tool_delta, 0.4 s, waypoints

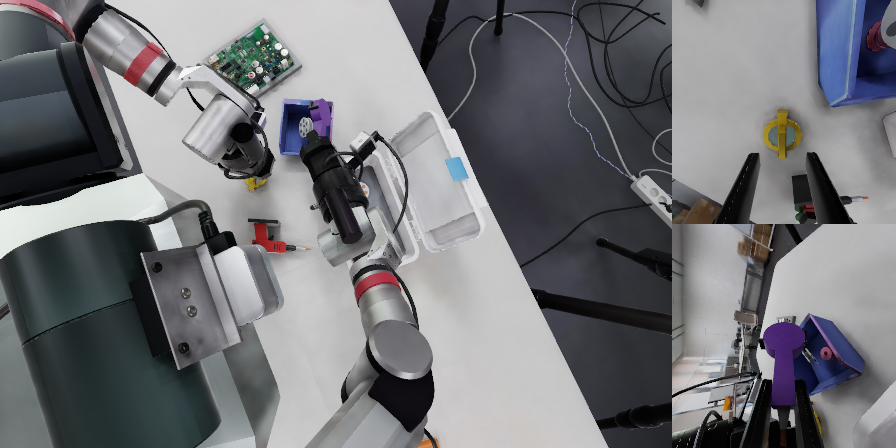R -42 774 290, -32 40 86, 40 88 -26, 20. L -190 852 256, 0 100 -1, 97 0 -23, 48. Camera 918, 0 99 15, 100 0 0

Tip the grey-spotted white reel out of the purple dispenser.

R501506500500500471480 L500500500500500500501
